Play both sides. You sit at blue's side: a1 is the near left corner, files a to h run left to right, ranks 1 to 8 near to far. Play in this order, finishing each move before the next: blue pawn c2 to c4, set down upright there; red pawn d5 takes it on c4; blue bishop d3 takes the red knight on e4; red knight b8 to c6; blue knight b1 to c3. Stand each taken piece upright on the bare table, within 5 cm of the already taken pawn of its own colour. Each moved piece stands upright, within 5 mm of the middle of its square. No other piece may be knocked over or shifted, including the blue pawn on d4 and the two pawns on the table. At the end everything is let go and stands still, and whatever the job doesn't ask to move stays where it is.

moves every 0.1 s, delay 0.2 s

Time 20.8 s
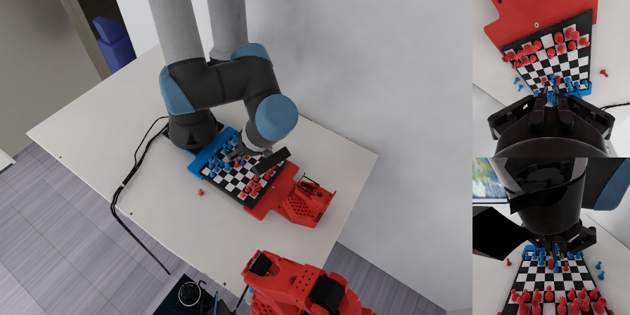C557 R502661361479590538415503448016

R493498491504530503500
R495498494503519502500
R497498495502512501500
R498499497501506500500
R499499497500503500500
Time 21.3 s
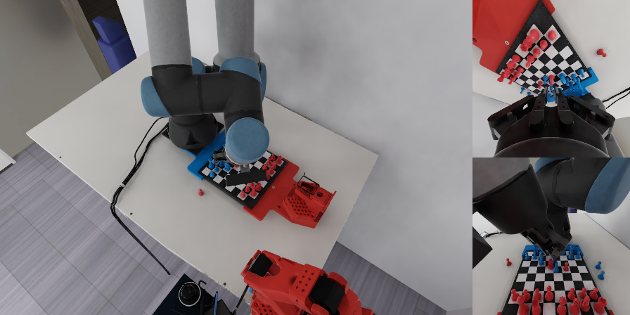C557 R499661359493587549401501485016

R500499497
R500499498
R500499498
R500499498
hold
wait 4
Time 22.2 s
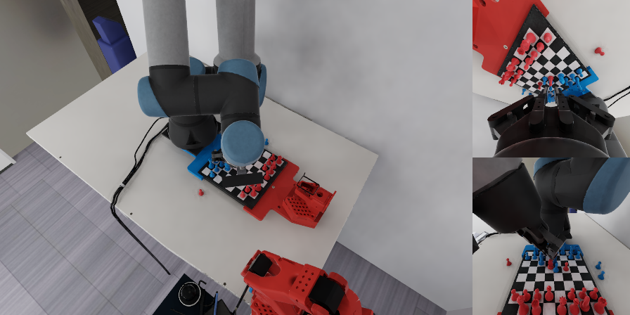C557 R499661358495587549401501488016

R500502501
R500505500
R500508500
R500512501
R500513501
R500513502
R500511502
R500508502
R500506502
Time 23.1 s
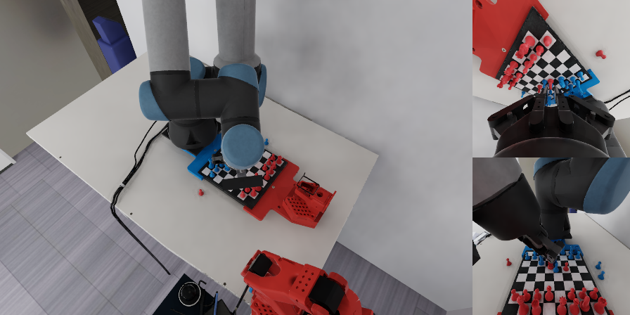C557 R499663357495587549401501488016

R500504502
R500502502501500500484
R500500502501500500484
R500499501501500500484
hold
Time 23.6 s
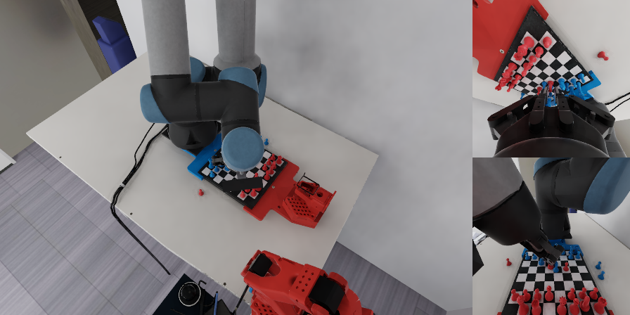C557 R499665357495587549401501488016

R500499500500500500494
R500499500500500500493
R500499500500500500493
R500492498
R500486496
R497475493
R495467490499501500493
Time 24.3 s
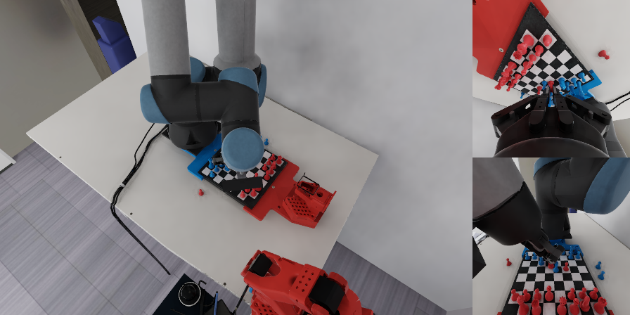C557 R499664358495587550401501488007

R485470479499502500493
R476475468499503500493
R464491453499504500493
R454505442500505500493
R454519442500505500493
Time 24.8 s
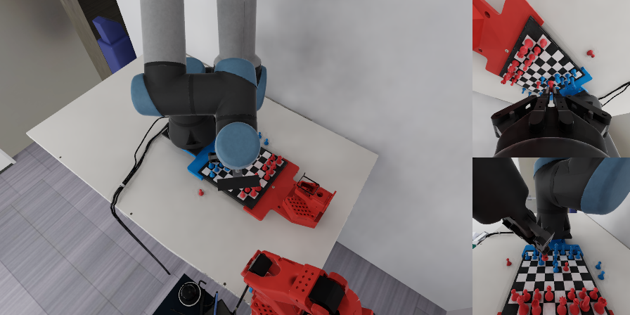C557 R496656352496587550401501490007

R456528446500505500493
R467532460500504500493
R477532472
R486528483
R492523490
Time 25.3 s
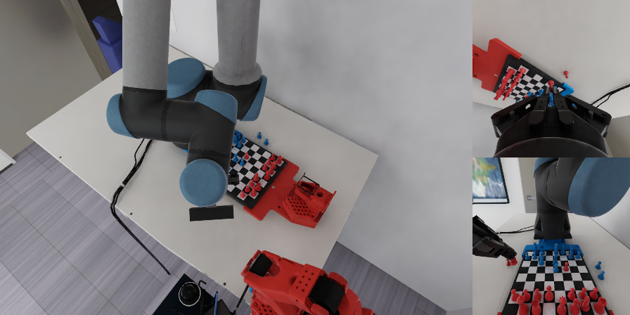C557 R484663337498587550400501494007

R496517495
R498511498
R499507499
R499504500
R499502500
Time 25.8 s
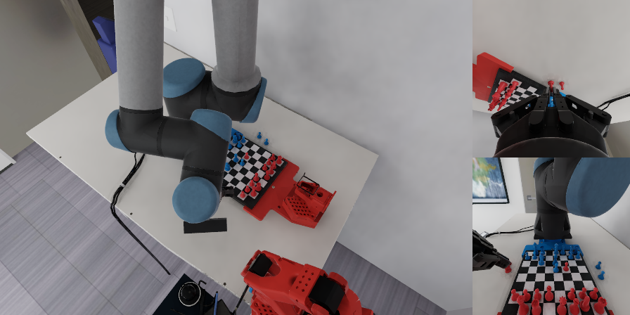C557 R482668335498587550400501495007

hold
hold
hold
hold
R500500500500500500514
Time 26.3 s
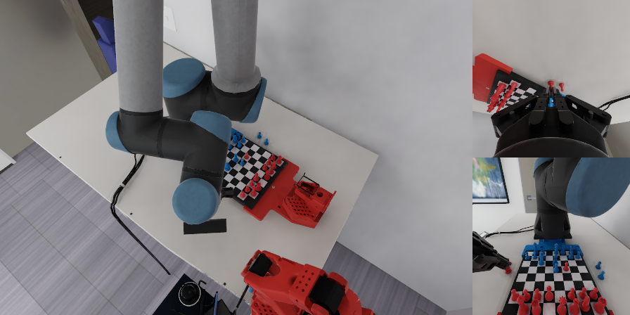C557 R482669335498587550400501495007

R501500500500500500509
R501495501500500500509
R501490501500500500509
R505482507
R508475513501499500500
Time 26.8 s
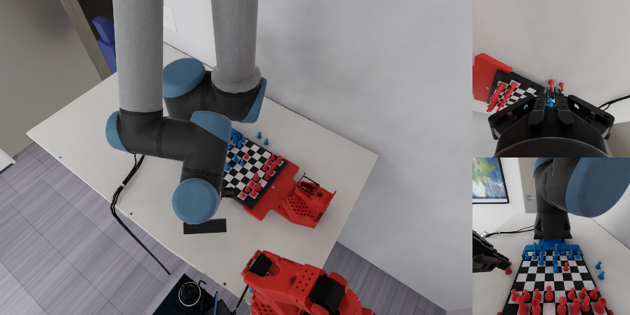C557 R482669335498587550400501495017

R517474526502497501500
R524476538503496501500
R533482552504495501500
R540489563505494501500
R540494564505494501500
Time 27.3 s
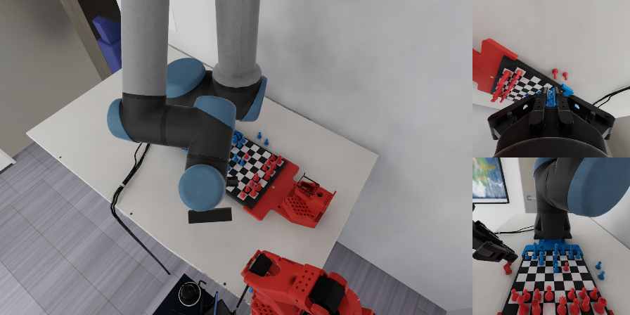C557 R486662342497585552400501493016

R538497562505494500500
R530498550504496500500
R523499539503497500500
R515499525
R509499515
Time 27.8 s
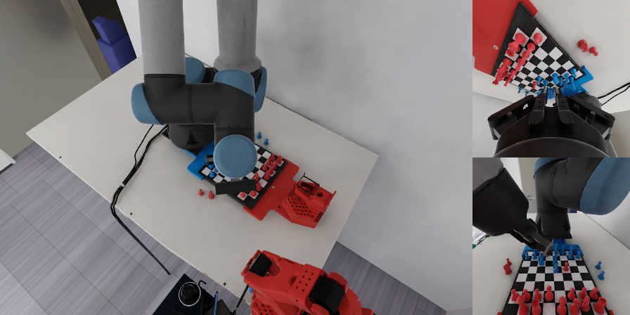C557 R497661359494583556401501487016

R505500508
R503500504
R502500502
hold
hold
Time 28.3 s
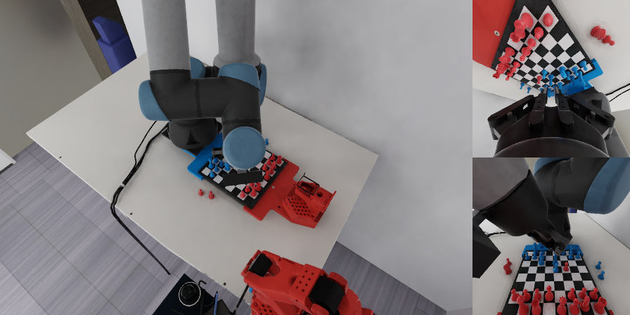C557 R499661363493582557401501487016

hold
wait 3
R499503500
R499506500
R499510500
R500513500
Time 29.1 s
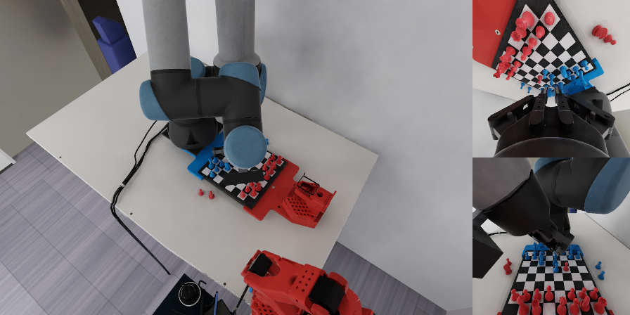C557 R499661363493582556401501487016

R500512500
R500510500
R500506500
R500504500
R500501500500500500484
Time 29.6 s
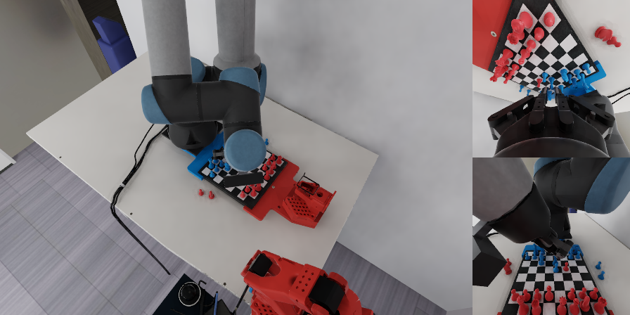C557 R499664363493582556401501487016

R499499500500500500484
R499499500500500500484
R499499500
R500499499500500500493
R500499499500500500492
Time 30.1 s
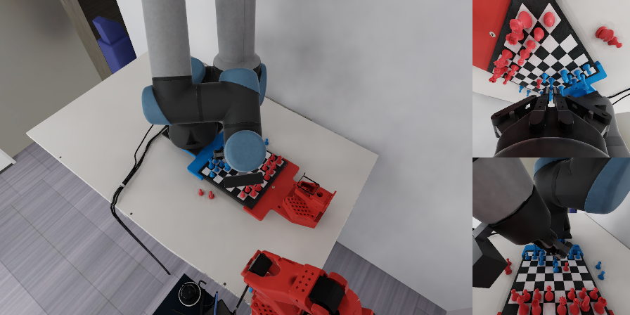C557 R499664364493582556401501487008

R500493499500500500492
R500487498
R501478489500503500492
R503472481500506500492
R503479477500508500492
R504488476500509500492
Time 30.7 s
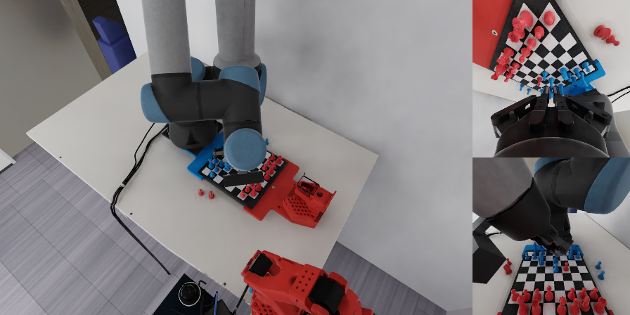C557 R499662363493582557401501487008

R503501481500507500492
R502511486500505500492
R502516492
R502518496
R501515498
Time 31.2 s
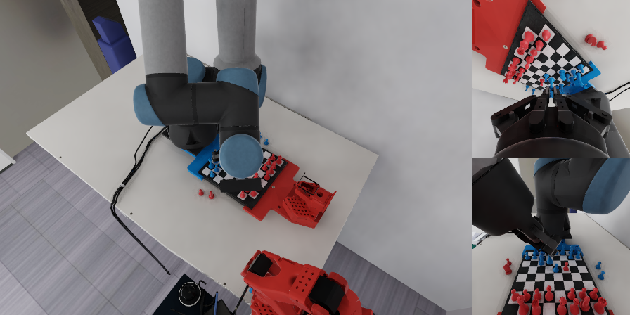C557 R500659357497582557400501494008

R501512500
R501507500
R500504500
R500502500
hold
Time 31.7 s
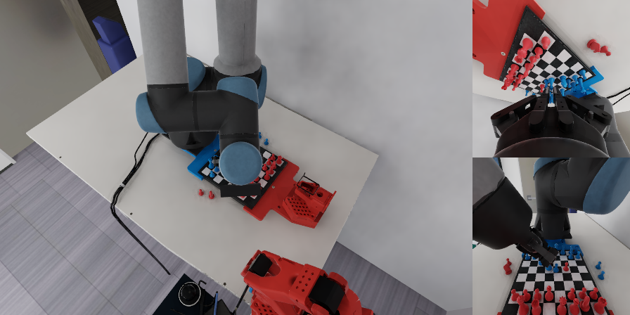C557 R501663357498582557400501495008

hold
hold
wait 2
R500500500500500500514
R500500500500500500508
R500494500500500500508
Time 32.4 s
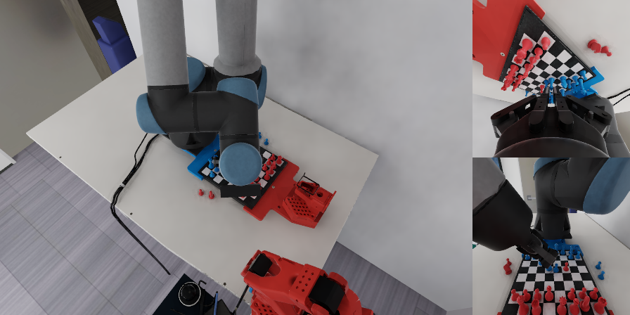C557 R501663357498582557400501495008

R500488500500500500508
R506479500497500500500
R512472499494501500500
R532476500485502500500
R549481500478503500500
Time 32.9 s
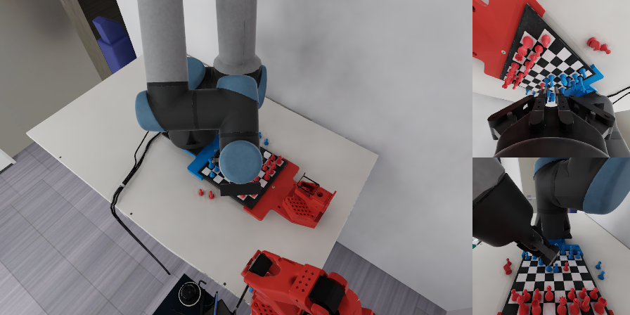C557 R501660357498582557400501496016

R565493501471505500500
R574503501467505499500
R567511502471505499500
R556515503476504498500
R538512503484502498500
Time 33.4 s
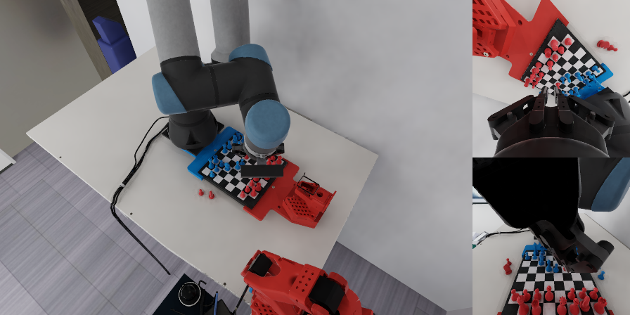C557 R517658357499594534400499500016

R523508503491501499500
R513505502495500499500
R506502501
R503501501
hold
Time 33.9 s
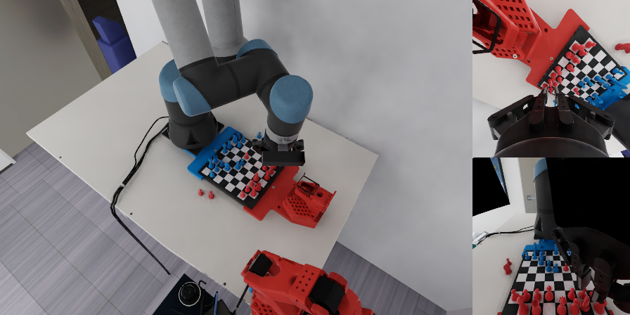C557 R526661357501598521400501502016

hold
hold
hold
hold
hold
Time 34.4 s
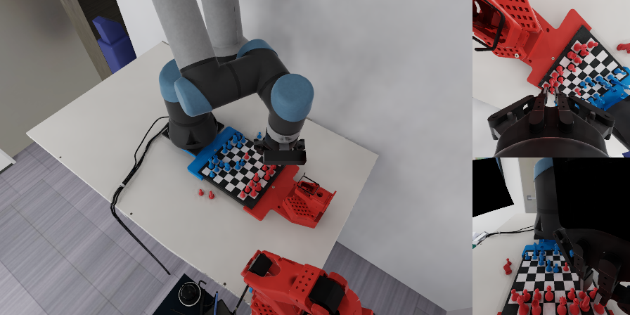C557 R527661358501598520400501502016

R500502500
R500504500
R500506500
R500509500
R500509500
R500509500
R500507500
R500505500
R500503500
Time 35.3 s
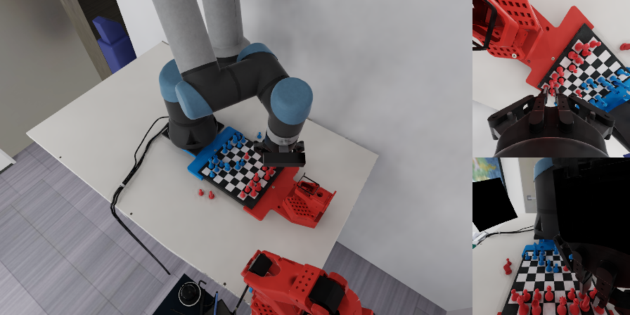C557 R527663358501598520400501502016

hold
R500500500500500500484
R501498500500500500484
R501498500500500500484
R501498500
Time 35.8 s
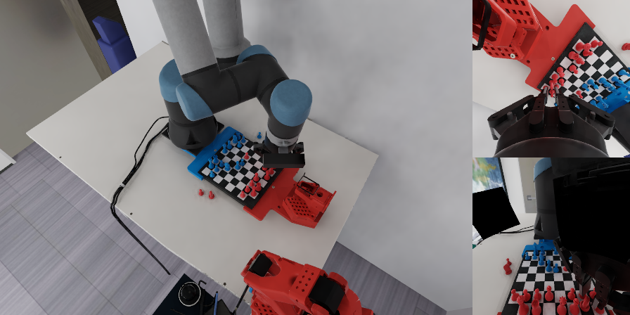C557 R527664358501598520400501502016

R501498499500500500494
R501498499500500500493
R501498499500500500493
R501499499
hold
hold
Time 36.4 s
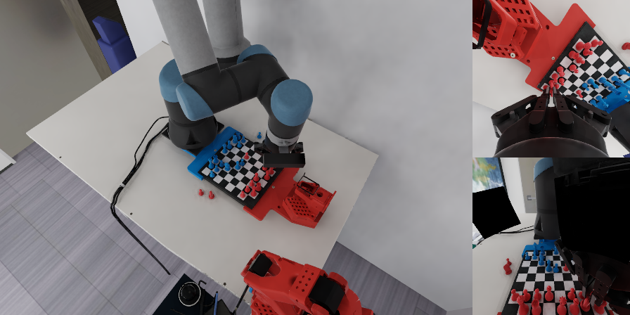C557 R527664358501598521400501502007

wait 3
R501493500
R502487499
R500476500500498500493
R498468500500496500493
R492469502500487500493
R486473503500479500493
R478483504500466500493
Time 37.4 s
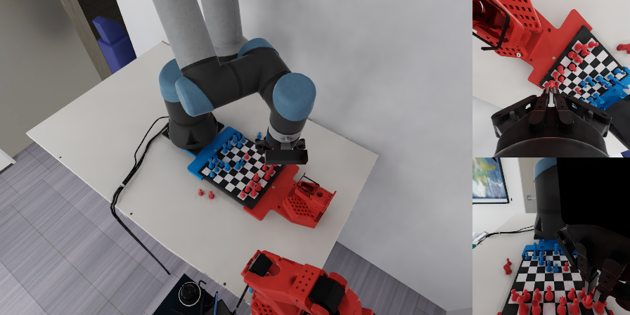C557 R527659358501598521400501500007

R471491505499456500493
R469503505499453501493
R469513505500453501493
R474521504500462501493
R480526503500470501493
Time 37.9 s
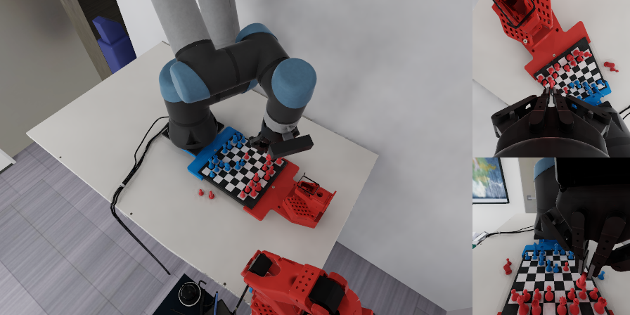C557 R520655359493598518408501461007

R486526502500481500493
R491524502500488500493
R494519502501494500493
R496514502
R497509501
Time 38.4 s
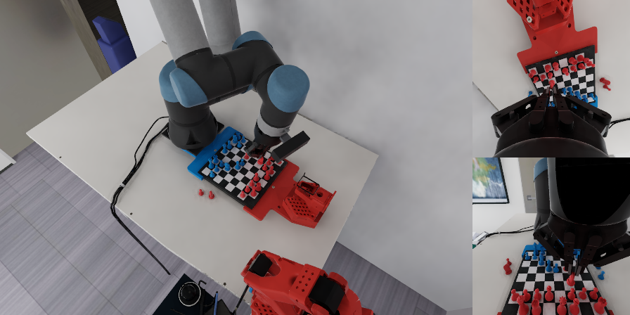C557 R516661359488598516421500439007

R498506501
R498504501
R498503501
R498502502
R498502501
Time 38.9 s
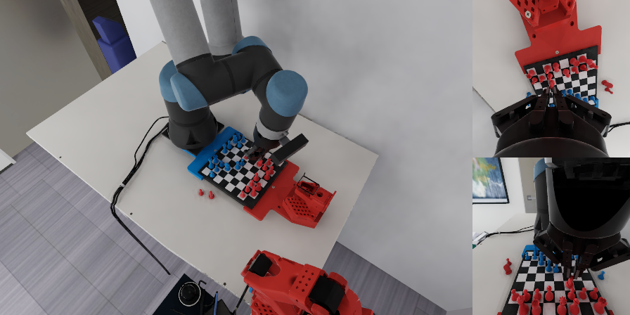C557 R516663359488598516421500438007

R499501501
hold
hold
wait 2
R500499500499500500514
R500499500499500500509
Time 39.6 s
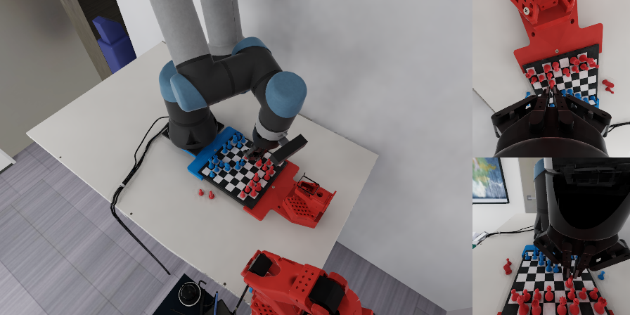C557 R515664360488598516421501439007

R499496501500499501509
R499492502500498502509
R495491506503493505500
R491491510505488509500
R485492517508479515500
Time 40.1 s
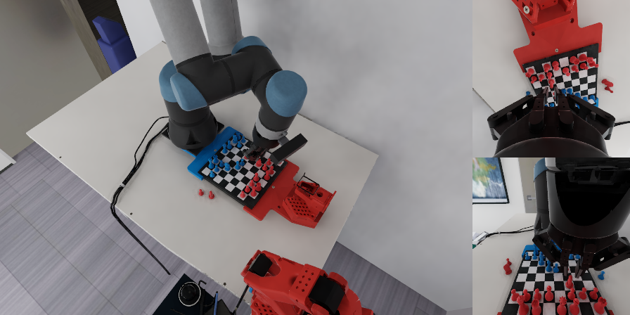C557 R515663360486598516422500438016

R479494524511472521500
R474495530514465526500
R471496533515461529500
R469496535516458531500
R468497536517457532500
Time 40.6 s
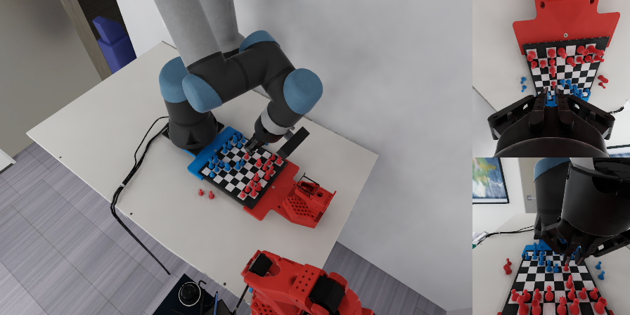C557 R510661366467592520438494422016

R471497533516460530500
R474498530514463527500
R481498523511471521500
R486498517509478516500
R491499510506486510500
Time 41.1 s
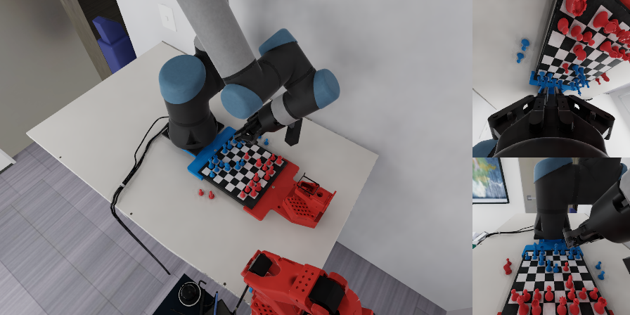C557 R500661377431571511480496402016

R495499506503492506500
R498499503502496503500
hold
hold
hold
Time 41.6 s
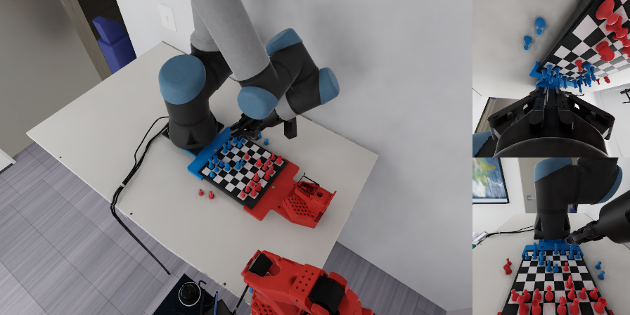C557 R497660380424565506492499400016

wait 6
R500502500
R500504500
R500508500
R500510500
R499511500
R499511501
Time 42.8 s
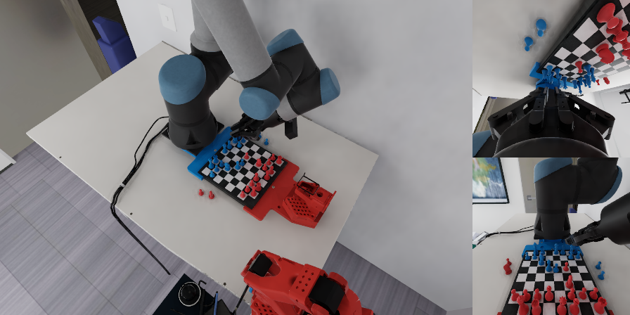C557 R498661380424565506492500400016

R499508501
R499506501
R498504501
R498503501
R498501500500499500484
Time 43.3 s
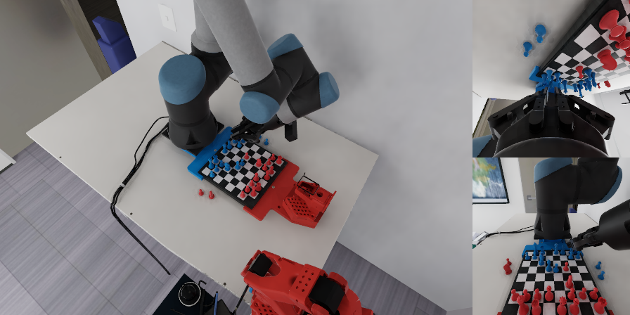C557 R498664380424565506492500400016

R498499500500500500484
R498498500500500500484
R498498500
R499499500500500500493
R499499500500500500493
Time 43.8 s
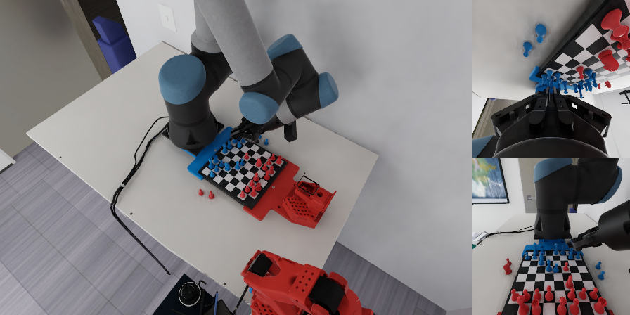C557 R498664380424565505493500400008

R499499499500500500493
hold
R498494498
R498488497
R498481496
R499475496
R505477487500499500493
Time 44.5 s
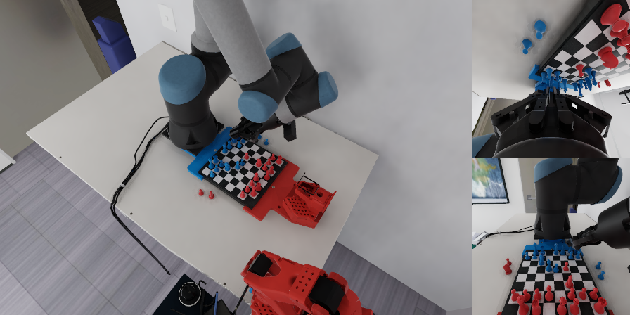C557 R497662380424565505493500400008

R509482479499498500493
R514492470499497500493
R517501463499497499493
R515510468
R512516474
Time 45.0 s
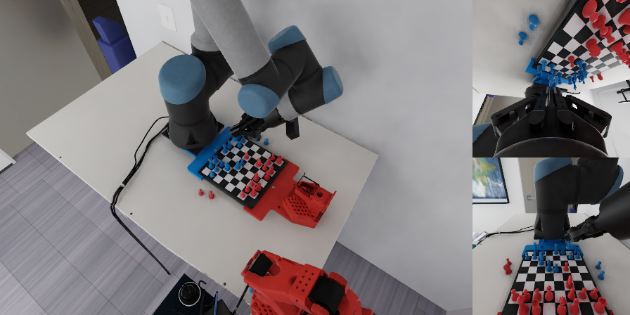C557 R498657376424564504494500400008

R509518483
R506518490
R504515494
R503511497
R501507499
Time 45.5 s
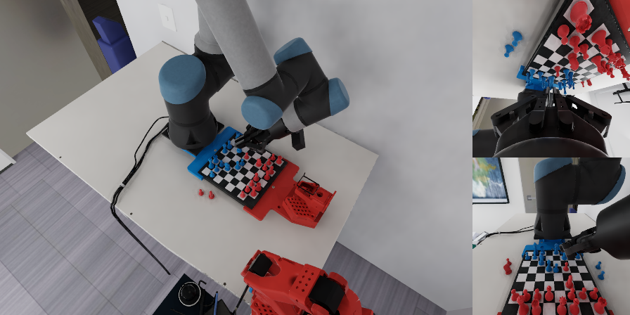C557 R501661369424565503496499400008

R501504499
R500503500
hold
hold
hold
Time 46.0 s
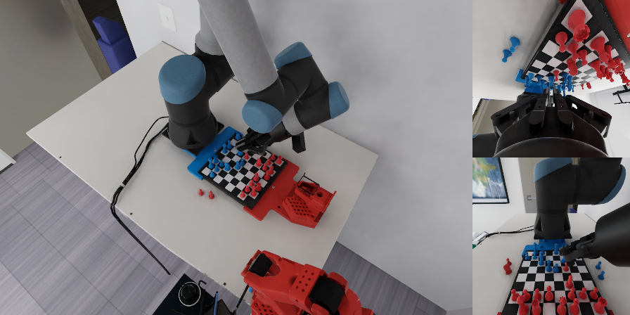C557 R502663368424565503496499400008

hold
hold
hold
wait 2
R500499500500500500514
R500499500500500500508
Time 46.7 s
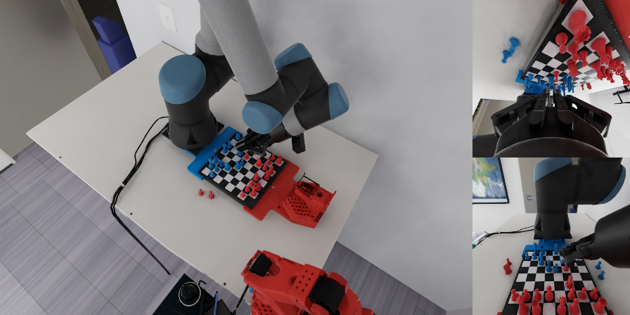C557 R502663368424565503496499400008

R500495500500500500508
R500491500500500500508
R502480499
R503471498
R509462493
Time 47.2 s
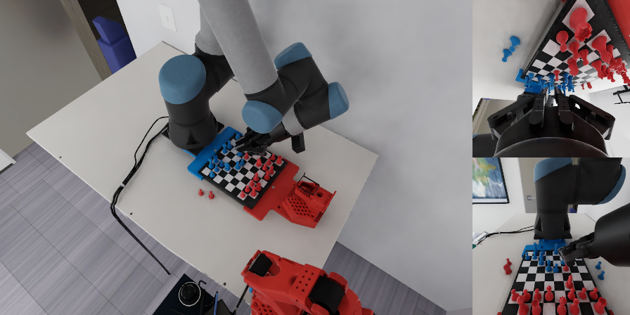C557 R501662368424565503496500400016

R515455489
R521453484500500500540
R526452480500499500540
R525459481500499500540
R523466483500499500540
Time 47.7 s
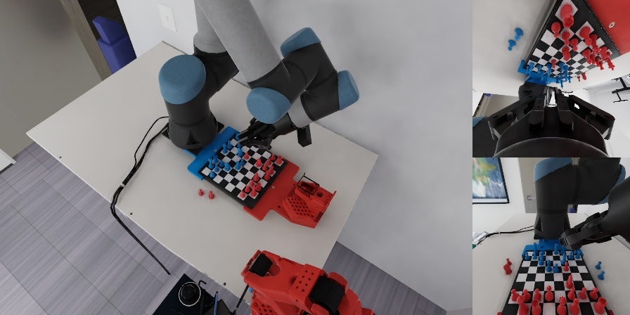C557 R505650366424564503496500400016

R516476487500500499540
R511485492500500499540
R507491495500500499530
R504495497499500499530
R503497498499500499519
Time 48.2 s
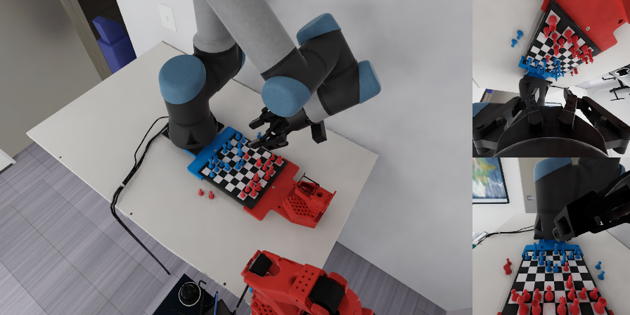C557 R510643362424564503496500400066

R502497498499500500506
R502498499
R501498499
hold
hold
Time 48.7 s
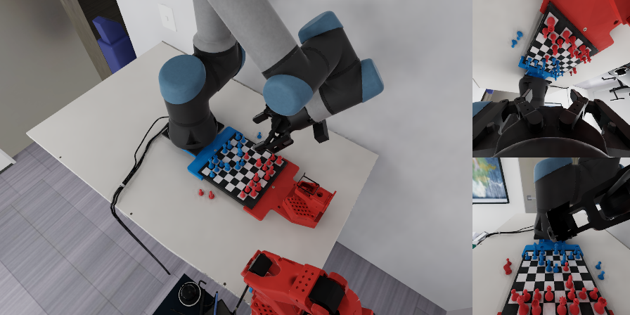C557 R510642361424565503496500400085

hold
hold
hold
hold
hold
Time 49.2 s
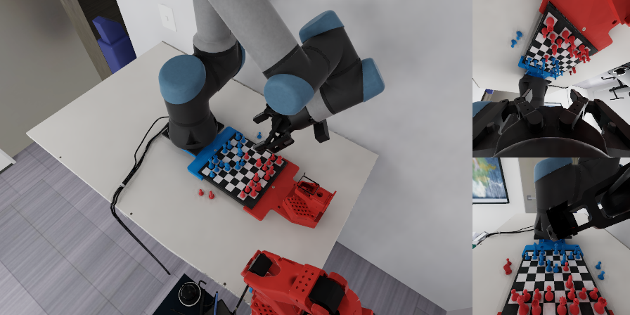C557 R511641361424565502496499400085

hold
hold
hold
hold
hold
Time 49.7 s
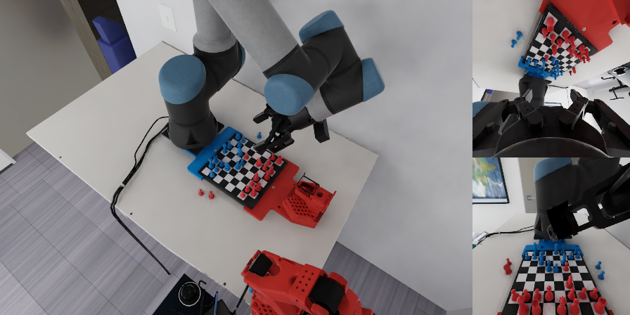C557 R511641361424565502496499400085

hold
hold
hold
hold
hold
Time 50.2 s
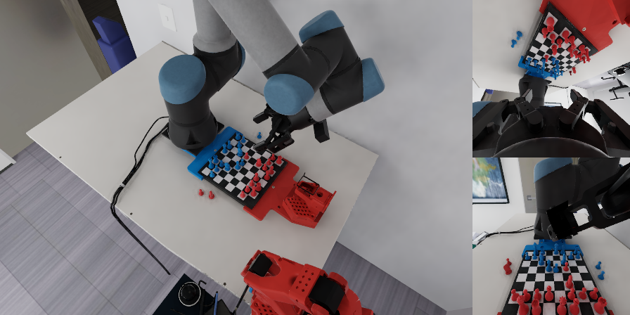C557 R511641361424565502496499400085

done
